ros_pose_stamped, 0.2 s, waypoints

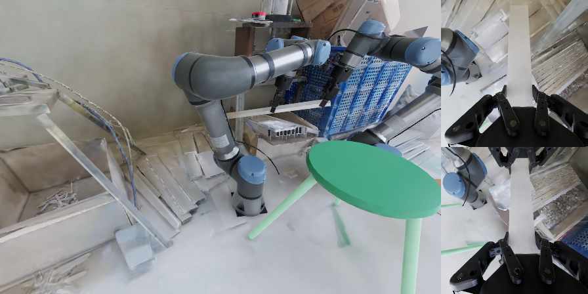R 199 -65 390, 14 26 -96, 89 -45 1, 60. L 298 121 334, 9 18 -98, 89 -45 0, 60. Camera -537 519 667, 83 -12 -54, -15 -99 0
right_pose: {position: {x: 0.1987, y: -0.0654, z: 0.3896}, orientation: {x: -0.842, y: -0.518, z: -0.127, w: 0.075}}
right_gripper: {position: 0.0595}
left_pose: {position: {x: 0.2976, y: 0.1213, z: 0.3341}, orientation: {x: -0.847, y: -0.521, z: -0.087, w: 0.055}}
left_gripper: {position: 0.0595}

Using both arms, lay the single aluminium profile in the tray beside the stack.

right_pose: {position: {x: 0.2014, y: -0.0813, z: 0.3887}, orientation: {x: -0.843, y: -0.517, z: -0.126, w: 0.075}}
right_gripper: {position: 0.0198}
left_pose: {position: {x: 0.3003, y: 0.1053, z: 0.3339}, orientation: {x: -0.847, y: -0.522, z: -0.085, w: 0.054}}
left_gripper: {position: 0.0190}
